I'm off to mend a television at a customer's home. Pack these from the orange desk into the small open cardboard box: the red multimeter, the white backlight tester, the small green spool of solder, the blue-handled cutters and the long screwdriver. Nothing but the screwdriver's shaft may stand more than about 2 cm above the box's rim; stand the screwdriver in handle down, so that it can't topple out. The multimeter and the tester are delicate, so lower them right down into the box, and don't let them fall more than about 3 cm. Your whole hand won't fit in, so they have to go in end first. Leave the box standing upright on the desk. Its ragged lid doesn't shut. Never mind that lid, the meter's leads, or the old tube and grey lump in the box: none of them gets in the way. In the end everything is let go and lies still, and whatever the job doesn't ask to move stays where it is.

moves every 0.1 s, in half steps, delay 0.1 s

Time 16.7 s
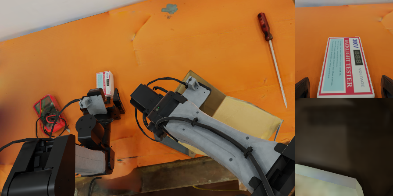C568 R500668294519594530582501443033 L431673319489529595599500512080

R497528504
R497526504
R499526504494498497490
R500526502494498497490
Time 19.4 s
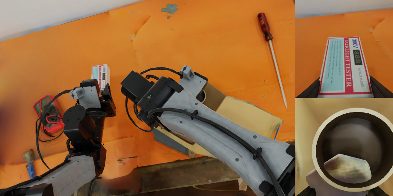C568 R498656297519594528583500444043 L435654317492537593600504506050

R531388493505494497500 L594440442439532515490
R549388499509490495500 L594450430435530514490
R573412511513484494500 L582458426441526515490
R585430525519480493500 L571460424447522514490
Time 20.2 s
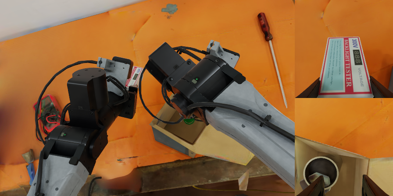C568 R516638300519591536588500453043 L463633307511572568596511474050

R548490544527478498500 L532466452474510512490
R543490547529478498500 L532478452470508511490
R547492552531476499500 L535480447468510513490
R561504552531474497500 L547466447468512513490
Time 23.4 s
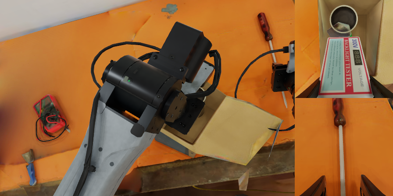C568 R568671332497563578600500504039 L495621287507598520582506444050

R492480513512494502500 L500496502
R492482511512494502500 L500496500
R492484511510496502500 L500496500
R495486509508496501500 L500496500
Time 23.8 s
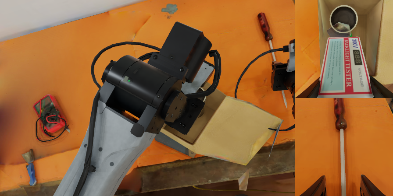C568 R568670333496561579600500505039 L495621287507598520582506444050

R495490505506498501500 L500496502
R495496503 L500496500
L500496500
hold
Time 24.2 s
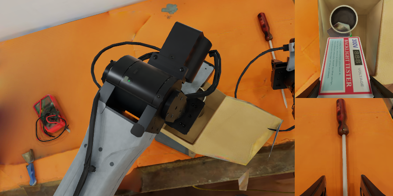C568 R567668334495558581600500506039 L495621287507598520582506444050

hold
hold
hold
hold
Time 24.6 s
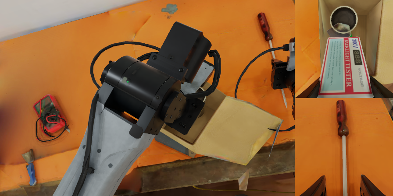C568 R567668334495558581600500506039 L495620287508597521582506444050

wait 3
L502504502
L503508505498498500490
L503524507492496501490
L505540507488494502490
L501568504478494509490
L498598500470496513490
L493622495463496518490
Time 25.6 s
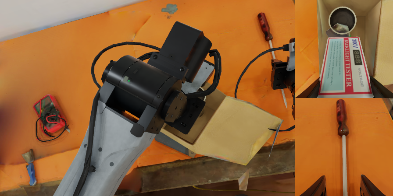C568 R567668334495558581600500506039 L496622287508598519583504444050

L488632488460496522490
L487602490469496519490
L485594490471496518490
L486590488471496518490
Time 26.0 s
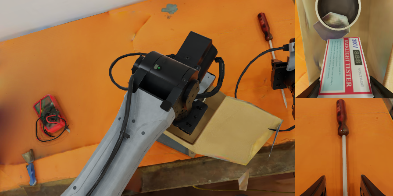C568 R567668334495558581600500506039 L496636286500600506583503444050

L482590485471496518490
L480590483469496517490
L480582483471496516490
L482570483475496514490
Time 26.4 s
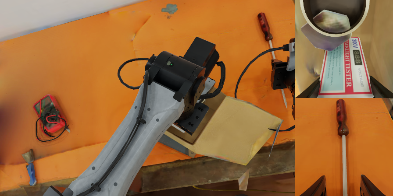C568 R567668334495558581600500506039 L495645286496600498583503444050

L482564483477498515490
L483554481480498513490
L483552481480498513490
L481552479478498513490
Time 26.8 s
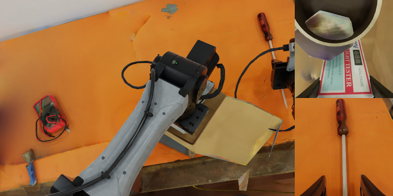C568 R567668334495558581600500506039 L495649287494600495583502444050

L481554479478498513490
L481554479478498513490
L481552479478498513490
L481548479478498513490
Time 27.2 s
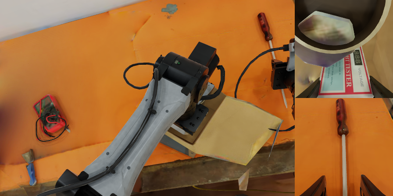C568 R567668334495558581600500506039 L495652286492599493583502444050

L481544479480498513490
L481540479480498511490
L481534481482498511490
L481534479482498511490
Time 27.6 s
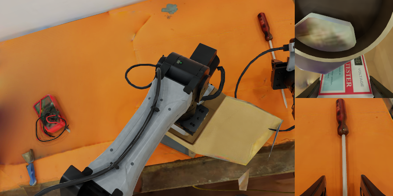C568 R567668334495558581600500506039 L495653286491599491583502444050

L481534481482498511490
L481534481482498511490
L481534481482498509490
L483532481484498510490
L485532481484498510490
L485532481486500510490
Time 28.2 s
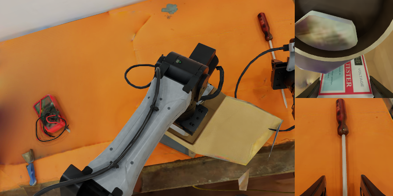C568 R567668334495558581600500506039 L495653286492599490583501444050

L484532483486500510490
L484532483486500510490
L486530484486500510490
L486530484486500510490
L486530484486498510490
L488530486487498508490
L490530488489500506490
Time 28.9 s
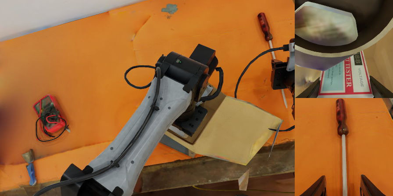C568 R567668334495558581600500506039 L494654285490599487583501444050

L494524497495500503490
hold
L501482504507500497490
L503482505507500497490
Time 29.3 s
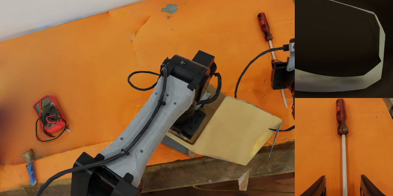C568 R567668334495558581600500506039 L493660283486597481583501444050

L507460509509500495490
L510438514511500494490
L510440512511500494490
L503450505509500495490
L497470491
L496480489
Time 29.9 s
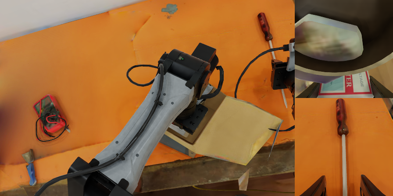C568 R567668334495558581600500506039 L494655286489598486583501444050

L496490489498500502490
L496496489
L496502489495500503490
L496508489
L495508491
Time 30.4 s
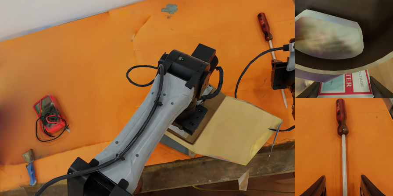C568 R567668334495558581600500506039 L494655286489598485583501444050

L495514491495500503490
L497514493
L500514498
L498514498495500503490
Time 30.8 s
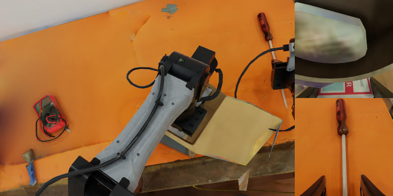C568 R567668334495558581600500506039 L494657285488598484583501444050

L498512498
L498512498
L498512498
L498512498
L498512498
L498512498
L500510498
L500504498
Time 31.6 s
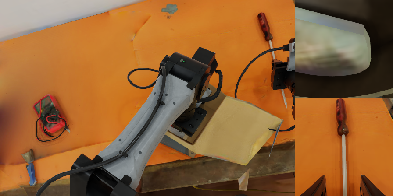C568 R567668334495558581600500506039 L494658285488598483583501444050

hold
L500494500
L500494498
L498496498
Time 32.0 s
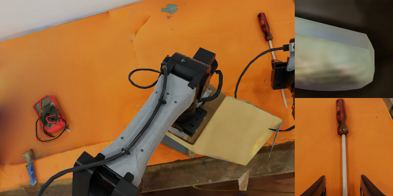C568 R567668334495558581600500506039 L494659285487598483583501444050

L498498498
hold
hold
hold
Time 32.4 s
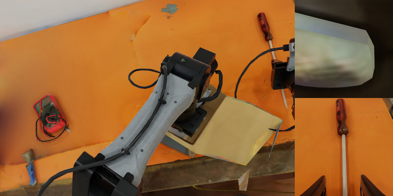C568 R567668334495558581600500506039 L493659284487598482583501444050

hold
L500498500502500500514
L500498500502500500509
L500498500502500500507
hold
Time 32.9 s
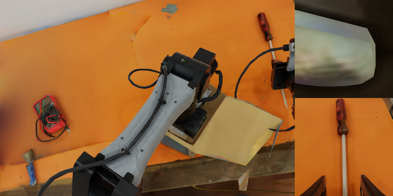C568 R567668334495558581600500506039 L493659284487597482583501445059

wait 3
L500494500
L500490500503500496500
L500464500509500493500
L500440500516500488500
L500404498527500484500
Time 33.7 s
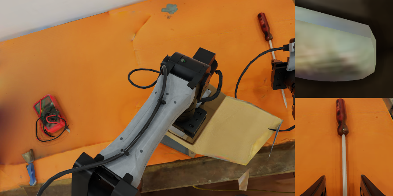C568 R567668334495558581600500506039 L493657284487598483583502445058

L500380500533498481500
L482386501539492484500
L465402503540486488500
L439440505537480494508
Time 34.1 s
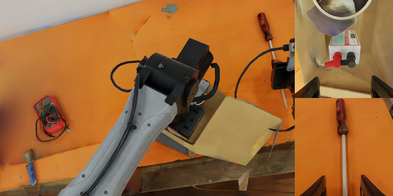C568 R567668334495558581600500506039 L492639284496600500584503446058

L423468514539474498508
L434490522533478499505
L435500528535478499505
L434504532539478498505
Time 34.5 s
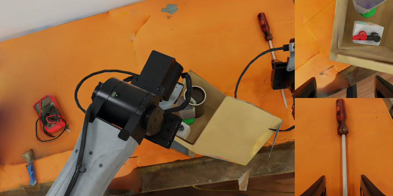C568 R567668334495558581600500506039 L480634281495599514590510457067

L439506531537480498500
L434500534541478496505
L433502538545478495505
L440504535541480496500
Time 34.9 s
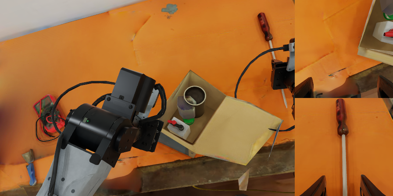C568 R567668334495558581600500506039 L468636281492596526594516469074

L436504537541480498506
L433504542545480499505
L438506537541482498500
L433504538542482501505
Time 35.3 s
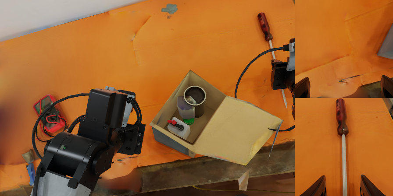C568 R567668334495558581600500506039 L456640280489592537597519484080

L433502542546482501505
L437502539542484501500
L431502538544484503505
L428498543548482503505
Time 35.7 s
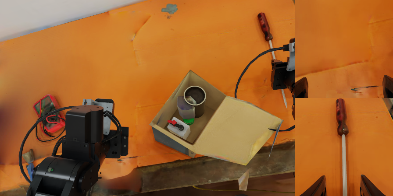C568 R567668334495558581600500506039 L445644280483586548598520498086

L437496541544486503500
L433496542546484503500
L428494545550484504500
L435492540546486505500
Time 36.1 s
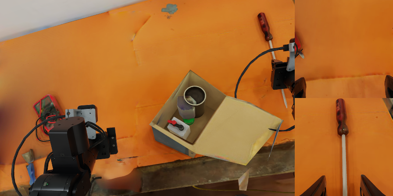C568 R567668334495558581600500506039 L433649281476579557597520513089

L433492540548486505500
L432486546552486506500
L437486541548488505500
L435486542550488506500
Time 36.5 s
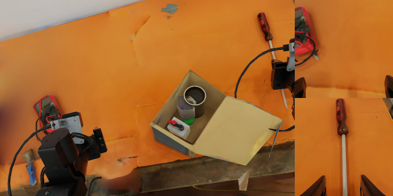C568 R567668334495558581600500506039 L422654281467570563594518529089

L430490544550488506500
L435492538546490505500
L433490538547488507500
L433482542551488510500
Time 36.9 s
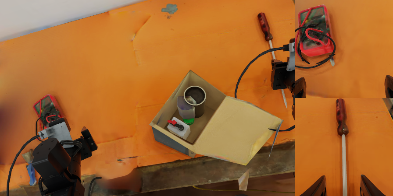C568 R567668334495558581600500506039 L411660281459561567590514541089

L435480540551488510500
L442476537549490510500
L452464537549492510500
L458462536545494511500
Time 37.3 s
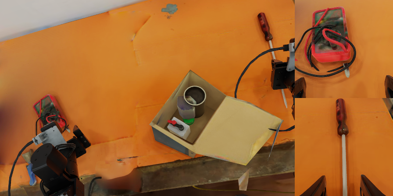C568 R567668334495558581600500506039 L401665283452553570585510551089

L465464529539496510500
L472466524535496509500
L477468521531498509500
L481472517527498508500
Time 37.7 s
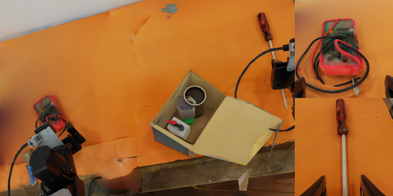C568 R567668334495558581600500506039 L396665285447544573582505556089

L481476515523498506500
L482478513523498506500
L482480513521498505500
L486478514519500507500
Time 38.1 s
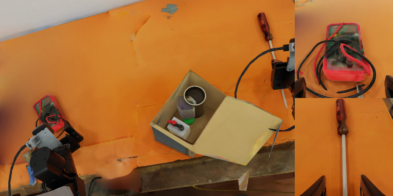C568 R567668334495558581600500506039 L393666286445540573581502559089

L492472515517502507500
L494468515517504509500
L496470514515504506500
L496474514515504506500
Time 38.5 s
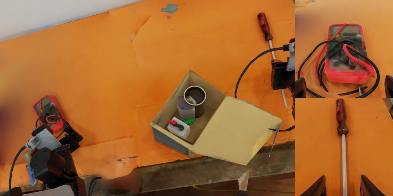C568 R567668334495558581600500506039 L393666286444538574580501560089

L496476512513504506500
L496478510511504506500
L499480508509502505500
L499486506508502503500
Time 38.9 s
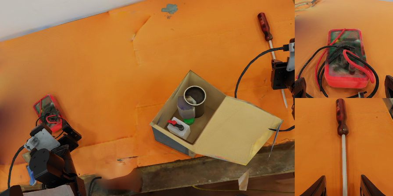C568 R567668334495558581600500506039 L392665287444535576581500559089

L499494504
hold
hold
hold
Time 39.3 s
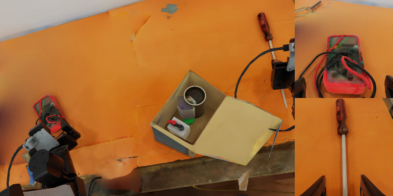C568 R567668334495558581600500506039 L392663288445532577581499558089

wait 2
L497508504
L493512507
L487524516498498500500
L482524526
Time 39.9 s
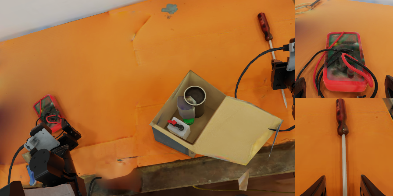C568 R567668334495558581600500506039 L392665288445533577581500559089

L484514522
L487512518
L488508514505498505500
L488512514
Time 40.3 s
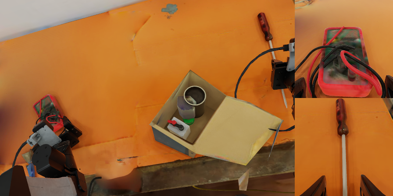C568 R567668334495558581600500506039 L390670291445534576581500559089

L488510512
L488504510
L488502510
L491506509
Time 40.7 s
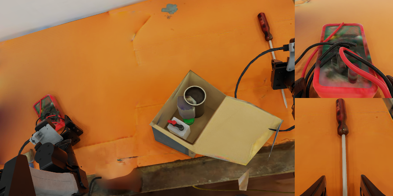C568 R567668334495558581600500506039 L389673293445534576581500559089

L491506509
L491506509
L493500507
L495498503
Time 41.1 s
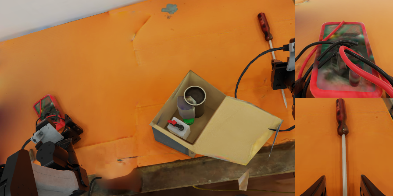C568 R567668334495558581600500506039 L388675294445533576581499559089

L496496501
L496496501
L496498501
hold
L498498502500500500460
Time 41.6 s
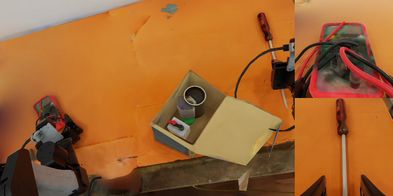C568 R567668334495558581600500506039 L388675294444532577581499559089

L498500500500500500460
L500500498498500500475
L498502498498498500480
L498502498498498500480
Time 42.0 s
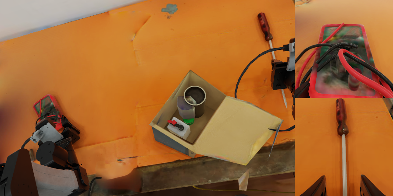C568 R567668334495558581600500506039 L388674294445532577581499559066

L500502498498500500480
L500492498
L500482498
L512452498493500493490
L525424498490500486490
L553398496486500475490
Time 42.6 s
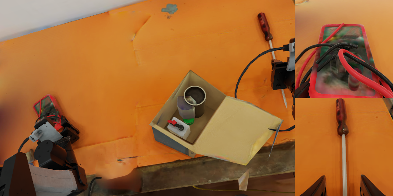C568 R567668334495558581600500506039 L388672294445536576581500559066

L576386496483500467490
L601402491476500458490
L609422487469498453490
L615444475461496449490
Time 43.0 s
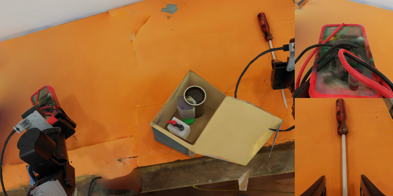C568 R567668334495558581600500506039 L399651295453546576582492556066

L619456466457494449490
L620454460457492451490
L620442458461490453490
L605440460468488459490
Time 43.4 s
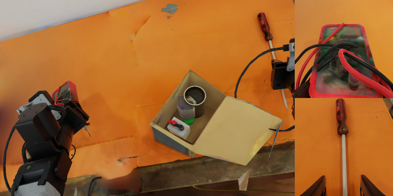C568 R567668334495558581600500506039 L419642295470569566581483556066

L591442462473488465490
L581452464477488468490
L557470470481490477490
L560472477481492477490
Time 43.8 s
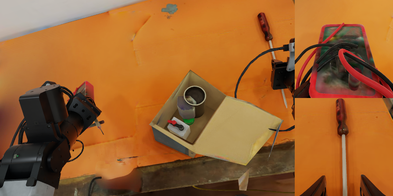C568 R567668334495558581600500506039 L434632293481581556577477560066

L568468480482494475490
L583454485484496471490
L567458488490496476490
L565460484488496476490
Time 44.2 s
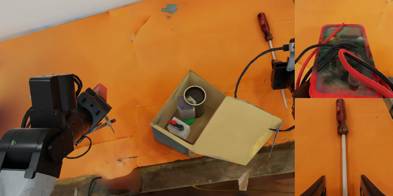C568 R567668334495558581600500506039 L444628291490587548574474562066

L570464483484496475490
L584458483482496473490
L569464484487498478490
L570466479486496475490
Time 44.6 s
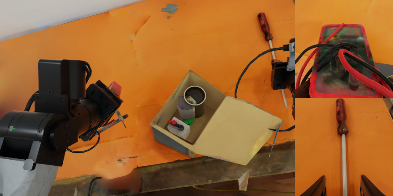C568 R567668334495558581600500506039 L454623291500591542571471564066

L570466477482496475490
L584460479480496471490
L570466481485498477490
L573470475484498475490
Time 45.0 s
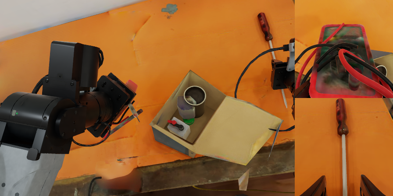C568 R567668334495558581600500506039 L465618291510593536567467567066

L573470473480496475490
L587464477478498472490
L572470479483498477490
L575474473482498475490
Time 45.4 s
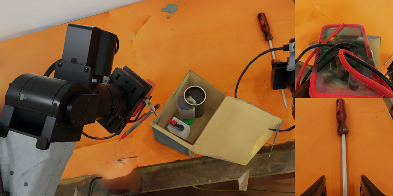C568 R567668334495558581600500506039 L476614291520594529563465569066

L578474470480498475490
L587470473478498470490
L574476477484500475490
L567486474481498477490
